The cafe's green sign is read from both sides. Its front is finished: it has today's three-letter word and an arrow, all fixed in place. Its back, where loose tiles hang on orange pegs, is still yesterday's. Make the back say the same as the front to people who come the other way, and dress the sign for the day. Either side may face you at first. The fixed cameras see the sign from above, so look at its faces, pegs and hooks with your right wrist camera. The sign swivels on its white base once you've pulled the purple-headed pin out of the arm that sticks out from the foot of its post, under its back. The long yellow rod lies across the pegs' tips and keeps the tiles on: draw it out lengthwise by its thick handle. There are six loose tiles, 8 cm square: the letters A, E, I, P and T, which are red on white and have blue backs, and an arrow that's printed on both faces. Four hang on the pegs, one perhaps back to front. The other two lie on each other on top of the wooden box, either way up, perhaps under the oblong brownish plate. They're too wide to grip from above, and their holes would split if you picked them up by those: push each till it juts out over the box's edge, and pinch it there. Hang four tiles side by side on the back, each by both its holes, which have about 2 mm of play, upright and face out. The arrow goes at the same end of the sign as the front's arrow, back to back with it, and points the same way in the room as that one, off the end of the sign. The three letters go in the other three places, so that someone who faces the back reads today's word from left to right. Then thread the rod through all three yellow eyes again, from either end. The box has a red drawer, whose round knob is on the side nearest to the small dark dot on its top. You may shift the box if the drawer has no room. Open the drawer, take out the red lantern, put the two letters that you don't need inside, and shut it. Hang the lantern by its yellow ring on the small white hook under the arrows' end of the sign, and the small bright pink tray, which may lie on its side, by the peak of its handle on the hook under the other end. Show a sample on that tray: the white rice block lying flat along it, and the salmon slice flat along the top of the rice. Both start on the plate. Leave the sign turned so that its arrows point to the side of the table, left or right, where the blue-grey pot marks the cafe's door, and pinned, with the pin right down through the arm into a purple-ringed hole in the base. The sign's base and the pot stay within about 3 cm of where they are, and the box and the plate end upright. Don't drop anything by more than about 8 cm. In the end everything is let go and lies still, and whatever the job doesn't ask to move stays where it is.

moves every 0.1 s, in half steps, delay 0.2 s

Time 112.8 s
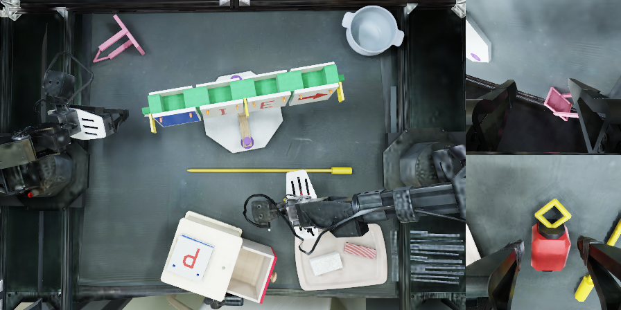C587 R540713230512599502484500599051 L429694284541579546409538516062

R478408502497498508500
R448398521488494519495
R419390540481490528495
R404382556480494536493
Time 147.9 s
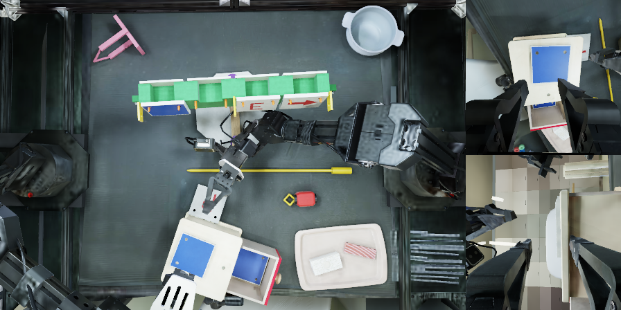C587 R481689225439488422499599486036 L471667195503599516536484592035

R519450514522514504500 L495566487
R511476509510508501500 L493534493
R508496505 L490514497
R506496505 L490508497
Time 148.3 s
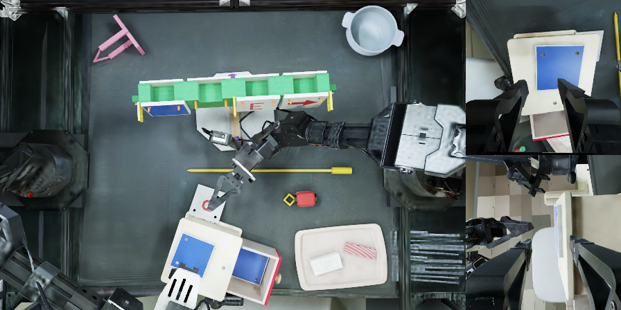C587 R483684228429499430500600498036 L472677194505599514536485592035

R506494505 L490506495
R506494503 L490506495
R506494503 L490506495
R506496503 L492506497
R504494504 L492506497
R504494504 L492506497
R504494504 L492506497
R504494504 L492506497
R504494504 L492504497
R504496504 L494502497
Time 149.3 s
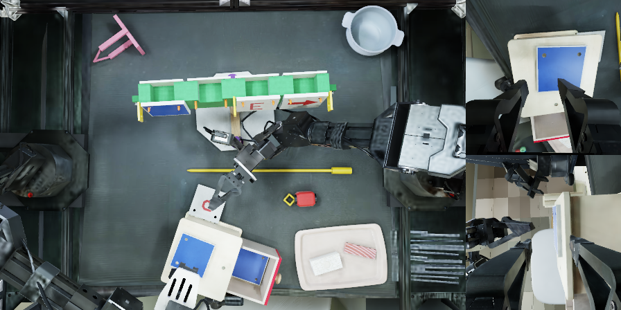C587 R484684228428500431501600499036 L472678194505599514536485592035

hold
hold
hold
hold
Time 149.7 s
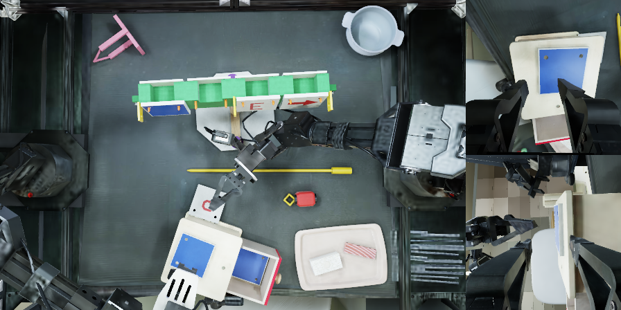C587 R484684228428500431501600499036 L471679193505599514537485592035

L500504500
L500510500
L500512500
L500514500
L500516500
L500518502
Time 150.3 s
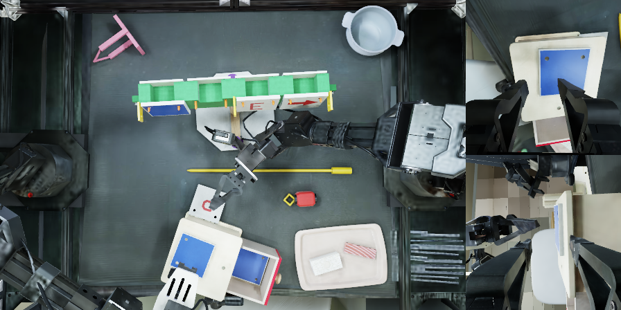C587 R484683228428500431501600499036 L471680193505599514537485592035

L500518500
L500520500
L502520500
L502518500
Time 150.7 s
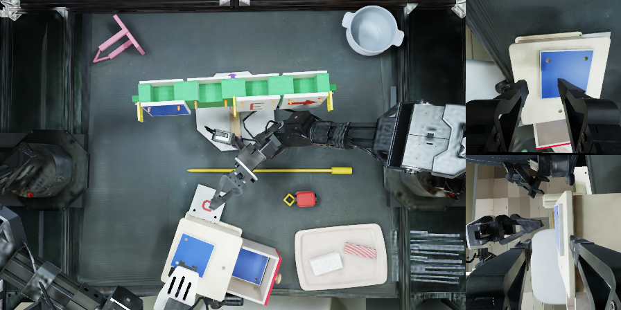C587 R484683228428500431501600499036 L471682193505599514537486592035

L500518500
L500518500
L500520502
L500520500
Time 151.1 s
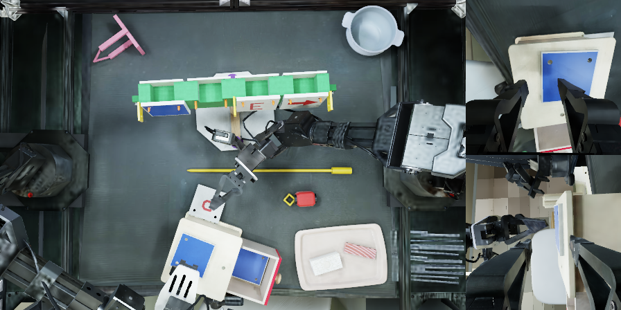C587 R484683228428500431501600499036 L471685193505599514537486592035

L500520500
L500520500
L502520502
L500520502
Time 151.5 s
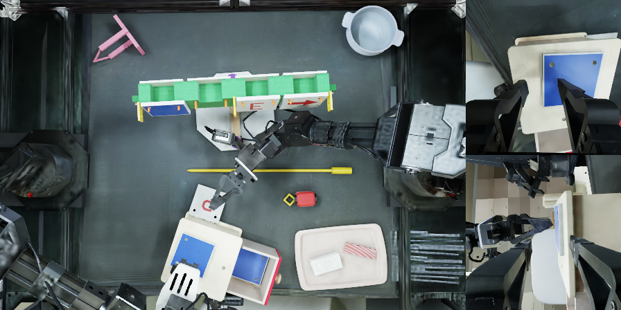C587 R484683228428500431501600499036 L470687193505599513537486592035

L502512502
L500500500
hold
L500498500
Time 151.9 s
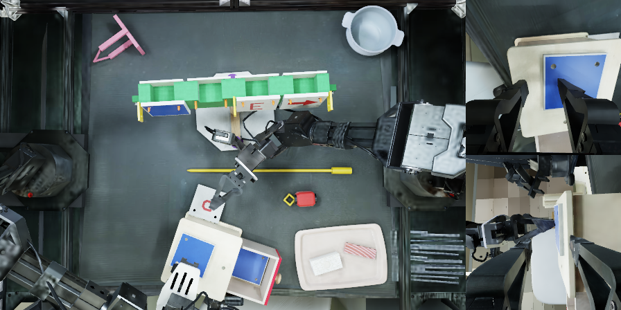C587 R484683228428500431501600499036 L470689193505599514537485592035

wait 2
L502498498
L502498498
L504498496
R500504498 L508494505
R500510498 L510492515
R500514500 L515492528
R500520500 L518494536
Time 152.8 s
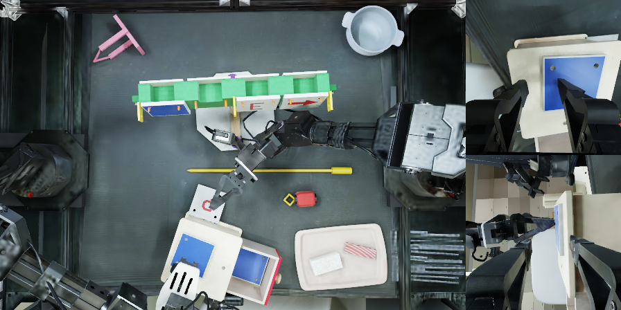C587 R484683228428500431501600499036 L470689193504599514537485592035

R500524500 L520494542
R500526500 L520492544
R500520500 L519492546
R500516500 L519494550
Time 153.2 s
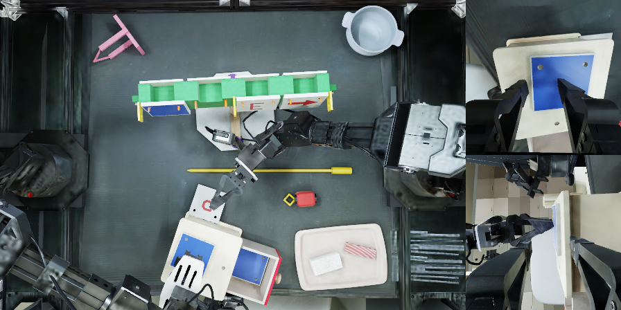C587 R484685228428500431500600499036 L472689197504599514538485592035

R500512500 L514494538
R500514500 L512494535
R500508500 L513494533
L513494533
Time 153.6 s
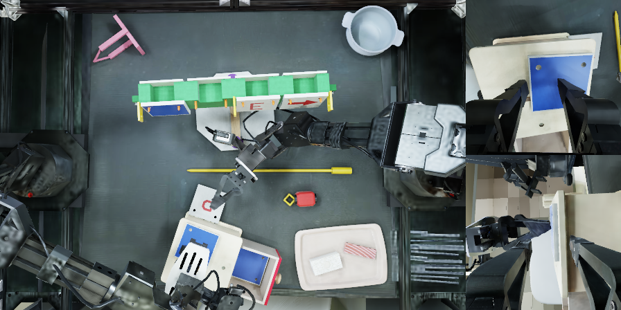C587 R485686228428500431501600499036 L474689203504599514537486592035

L511492527
L509494525
L507494525
L509494525
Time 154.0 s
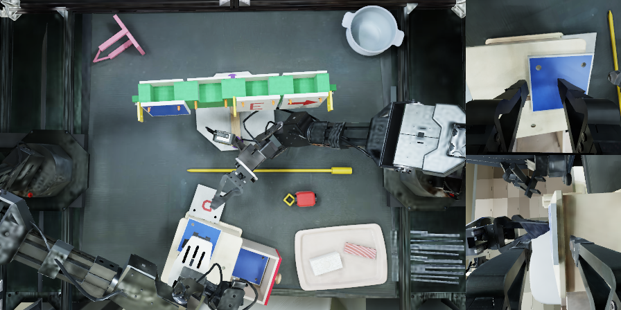C587 R485687228428500431501600499036 L476689206504599514537486592035

L509494529
L509494529
L508494523
L506494519
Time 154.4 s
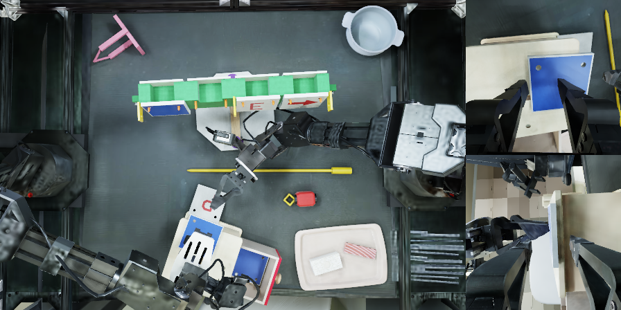C587 R485687228428500431501600499036 L477689208504599514537486592035

L505494515
L505492513
L503494510
L501494506
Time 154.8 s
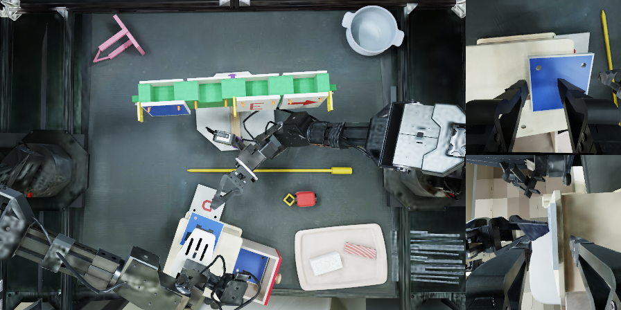C587 R485687228428500431501600499036 L477689209504599514537486592035

L500494502
L500494500
L502492500
L502492500
L500494500
L500496500
L502492500
L500494500
L500494500
L500494500
L500494500
L500494500
L500496500
hold
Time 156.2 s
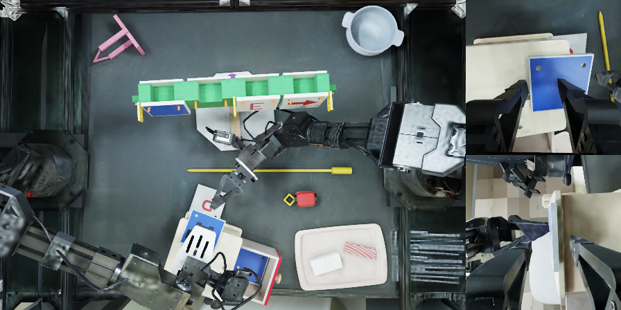C587 R485687228428500431501600499036 L477688210504599514537485592035

hold
hold
R489508493496490504500
R479516486491484507500
R481516486489484507500
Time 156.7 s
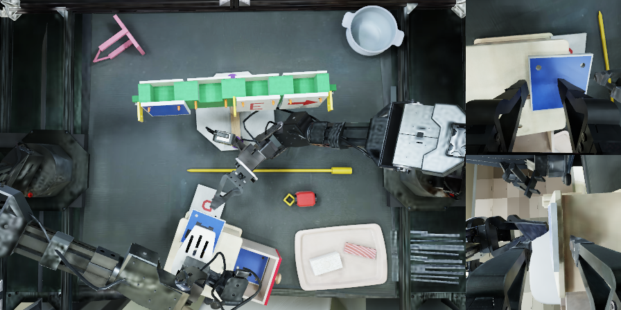C587 R484687228428500430500600499036 L477688210505599514537485592035

R486512482492488503500
R488506481496492502500
R490504479496494502500
R496504479498494502500
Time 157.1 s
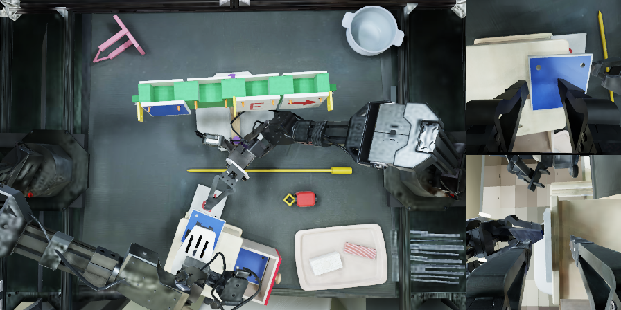C587 R481689227433494426497600494036 L477688210505599514537485592035

R496502479
R496500479
R497500476
R496500477
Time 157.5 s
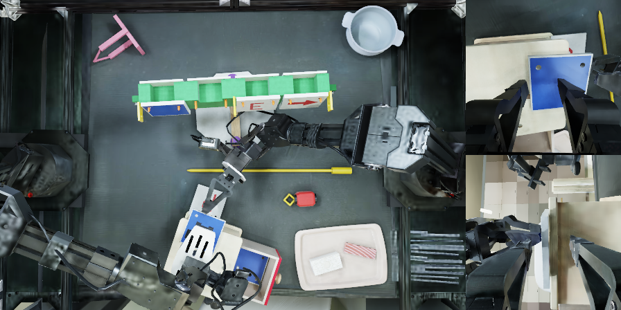C587 R480690225435492424496600493036 L477688210505599514537485592035

R498500484
R499500492
R499500494
R499500494
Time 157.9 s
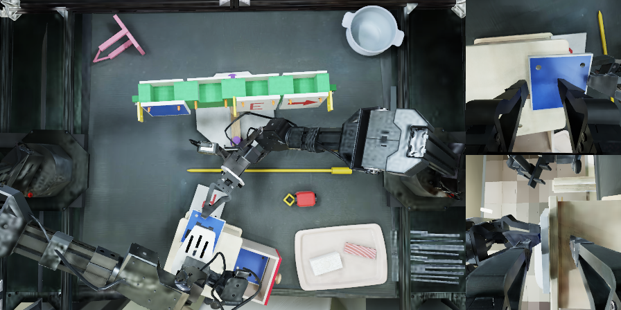C587 R479690222435492424496600493036 L477688210505599514537485592035

R499500494
R501500494
R501500494
R501500492
R501500494
R501500492
R501500492
R501500492
R501500494
R501500492
R501500494
R500500496
R500500496
R500500496
R500500496
R500500496
R500500496
R500500496
R500500496
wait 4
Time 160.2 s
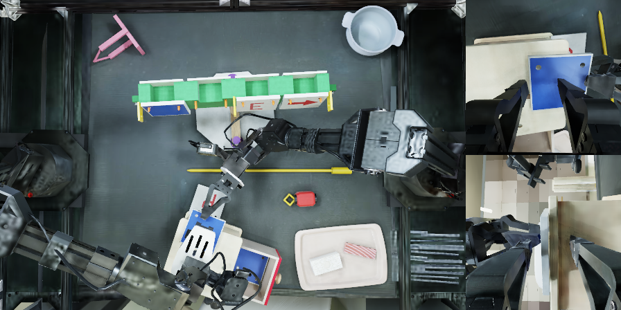C587 R479690222436492424496600493036 L477688210505599514537485592035

R500500498500500498464
R500500498500500498464
R500500498500500500479
R502502500500500500493
R502502498500500500493
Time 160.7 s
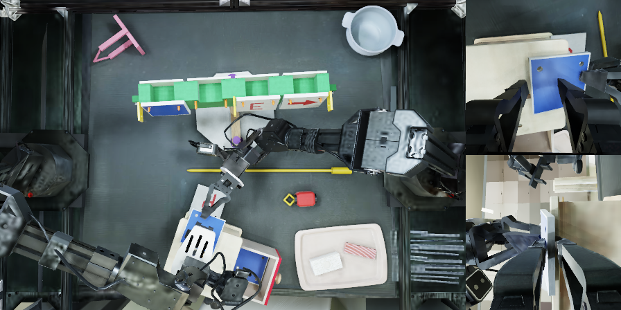C587 R479689222435492424496600492007 L477688210505599514537485592035

R502504500500500498493
hold
R502504498
R502504498
hold
hold
R502504498
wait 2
L499478494
L495456491
L497436488
L498426484
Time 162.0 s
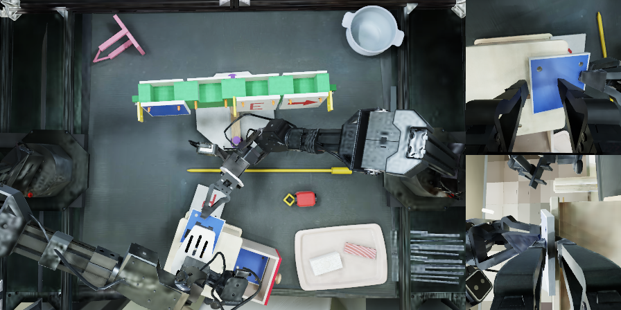C587 R479689222435492424496600492007 L477687211504599514536485592035

L498446484
L499470488
L501486492
L501488492
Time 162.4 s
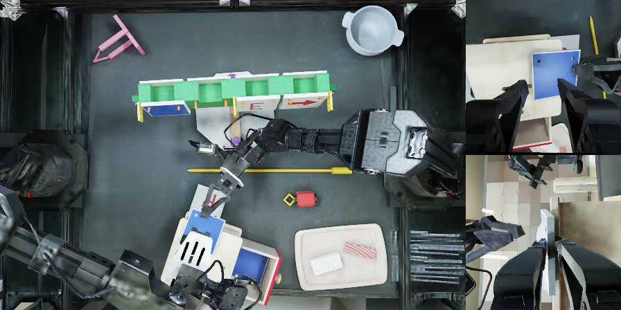C587 R479689222435492424497600492007 L476679210503599515536485592035

L501488492
L501488492
L501488492
L501488492
L503490494
L502494496
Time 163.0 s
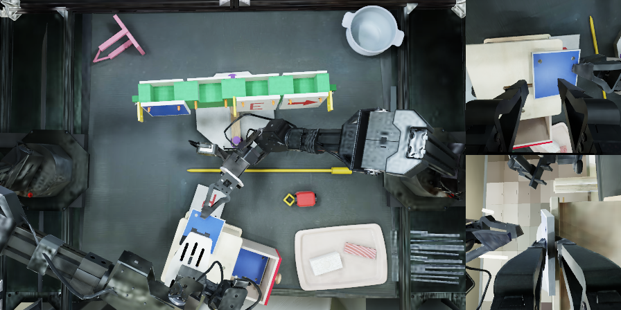C587 R479689222435492424497600492007 L476678209504599515536485592035

hold
hold
hold
hold
